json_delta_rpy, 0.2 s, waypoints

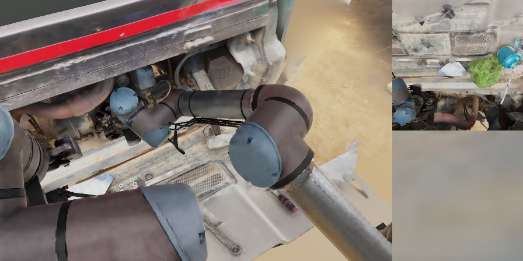R 776 153 -10, 41 1 -91, 1 100 1, 49. L 374 375 442, 52 1 -85, -2 100 0, 88. Camera -5 284 880, 57 -32 -76, -48 -88 0

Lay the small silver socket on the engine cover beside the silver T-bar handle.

{"right": {"position": {"x": -1.1, "y": -31.4, "z": 15.5}, "rotation": {"roll": 0.2, "pitch": -0.8, "yaw": -0.3}, "grip": 0.10}}
